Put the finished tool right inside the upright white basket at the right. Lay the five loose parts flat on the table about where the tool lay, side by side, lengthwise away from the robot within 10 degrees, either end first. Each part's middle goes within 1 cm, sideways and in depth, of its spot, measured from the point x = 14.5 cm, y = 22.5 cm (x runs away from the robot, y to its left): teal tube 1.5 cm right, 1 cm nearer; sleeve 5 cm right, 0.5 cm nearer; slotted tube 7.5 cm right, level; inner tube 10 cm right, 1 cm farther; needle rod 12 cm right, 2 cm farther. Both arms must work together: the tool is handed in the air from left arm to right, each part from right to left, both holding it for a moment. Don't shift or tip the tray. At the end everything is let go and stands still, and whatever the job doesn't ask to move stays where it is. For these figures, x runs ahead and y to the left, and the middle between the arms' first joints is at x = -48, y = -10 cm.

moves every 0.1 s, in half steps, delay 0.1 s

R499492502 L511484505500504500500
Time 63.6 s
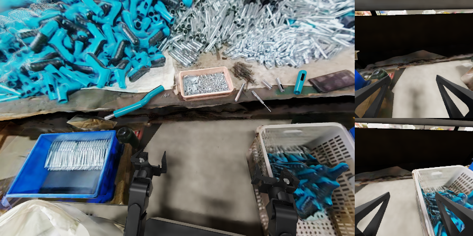C560 R580678291518534592598499482099e570692176 L461680312514534593599501485099e432692200

R496484505 L524462509500510500500
R495474506500496500500 L539436516504514500500
R495462511 L547416522508516501500
R499454513504496500500 L546416519506518501500
R498454510503494499500 L545418518505518502500
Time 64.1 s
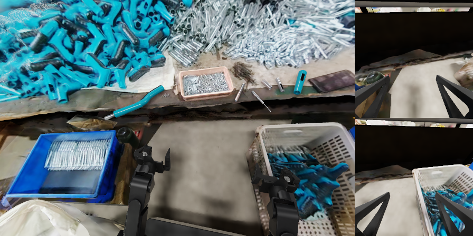C560 R579676292516538591598499483099e570692178 L470671315523538589597499475099e433692208

R499450511 L543420517507516503500
R499446513503496499500 L547416517506518501500
R498458510 L531442510505512502500
R499448511503494497500 L536426517507514503500
R497442512500492500500 L556416517501522503500
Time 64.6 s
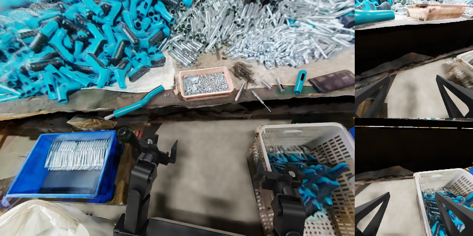C560 R579669293513541590599499486099e573691185 L478659318534542584593499463099e435688226

R500418520503492497460 L569382531508526501460
R499416517503492497460 L567384531508524501460
R499420517503494497474 L567402526501524503467
R498424514501494498494 L570406525499526502488
R495422515503492499500 L573398529502524501500e517424607
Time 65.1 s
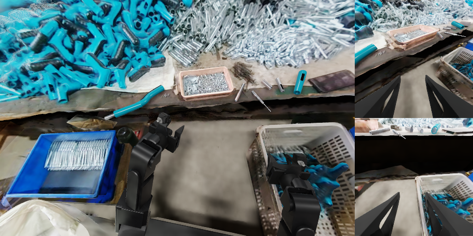C560 R579654297509545589600499491056e579688198 L494633324551541575583500444051e440676250

R500420515503492497500 L576400526502524501500e513414602
R498424514501492498500 L560404527500526509500
R499424517501494498500 L539406535497526512500
R498430519501494498500e553454557 L488434536494520517500
R496436518501492498500e561450550 L444466532492516523500e405406545
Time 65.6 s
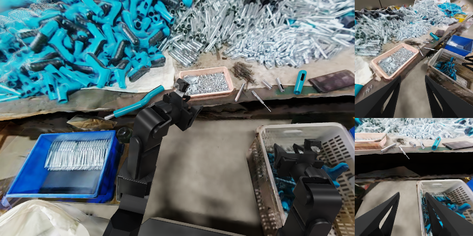C560 R578637300503546589600502496056e585681213 L508610329567546558565501424051e440656270

R500458513499494493500 L435492527494506519500e392426521
R497466516499494497500 L423504529498498523500
R495472520496494500500e541458530 L440504510496508518500
R499460522496494498500e553446533 L433508511495508522500e415442494
R505474513496496494500 L440502517497498516500e419440494
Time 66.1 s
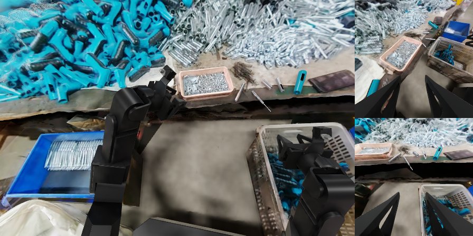C560 R578627303500547588600499500056e595671221 L493612332564561546557503418051e422642274

R501476518498496499500 L437498518501498516500
R495478522494494499500e553444518 L445506506498510519500
R502464525495494498500e569426523 L431508512495506522500e432436485
R510472516499498493500 L438498516498498514500e437438484
R504482520497498497500 L439500514500500515500
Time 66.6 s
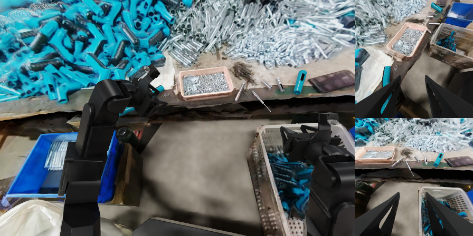C560 R578619307497548588600499504056e606660226 L476613335556570544555508417051e405629271

R495484526494494499500e536446517 L442508507494510517500
R498470532496494500500e545430523 L428510513494506519500e451432482
R513476519496500494500 L435498517498498514500e454436481
R507486523494498499500 L437500513497500516500
R499488530494494499500e526448514 L444508507494510517500
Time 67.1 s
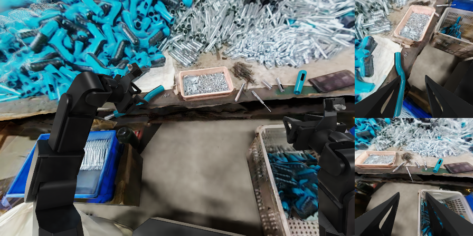C560 R577616312494552585600500507056e612649230 L463615335550579536547511412051e394616267

R502476538496494500500e532432517 L430510514494506519500e468430483
R514484522496500494500 L436500515496498514500e470434480
R512492523496500498500 L435498512496498514500
R502498525494498499500e523454504 L447508506495508515500
R503494528495498502500e527444503 L447508511496504514500
